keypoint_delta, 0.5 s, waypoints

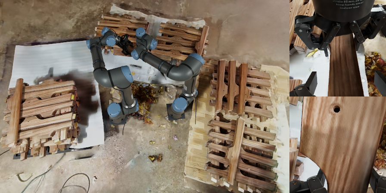R -38 1328 934, -1 100 0, 3 0 -100, 65. L -113 1283 943, 69 71 -12, -16 -1 -99, 87. Camera 1612, 0 93 36, 100 0 0

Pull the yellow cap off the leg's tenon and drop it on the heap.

R500500500501500460499500540 L319474522489512501483514511
